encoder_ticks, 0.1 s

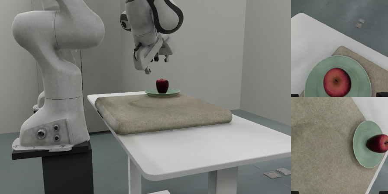R joints -102 6 121 -142 -147 196 78, 350 -29 221, 35 36 -87, 60 62 50, 78. L joints -28 -11 13 -153 57 150 -56, 439 153 230, 40 29 -87, 62 -78 2, 77. Camera 18 -1091 302, 27 94 -19, 96 -27 -1
893,2111,3428,432,376,4281,2936,78,1729,1926,2201,311,2692,3750,1408,77

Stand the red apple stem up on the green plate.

893,2111,3428,432,376,4281,2936,78,1724,1914,2203,298,2667,3746,1441,78
